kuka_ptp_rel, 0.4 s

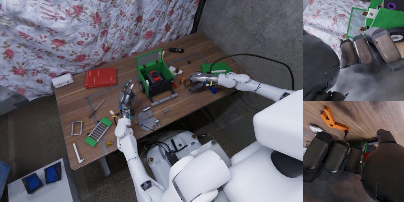R joints -66 -60 -14 -104 -32 18 6, 492 -194 60, 17 27 -95, -95 -20 -23, 37, tips -65 -138 233, -64 -185 231, -25 -142 141, -5 -144 132, 11 -151 128. L joints 67 26 -4 -102 -53 11 -18, 554 195 257, 20 -85 49, 77 -17 -62, 80, tips -81 119 217, -86 215 220, -35 149 126, -22 154 116, -3 163 109. Camera 30 341 963, 46 -23 -86, -45 -89 0

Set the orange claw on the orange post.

R: PTP_REL {A1 -3.87, A2 4.88, A3 4.06, A4 -1.09, A5 5.61, A6 -11.75, A7 0.29}
R: GRIP(39.6)
L: GRIP(82.0)
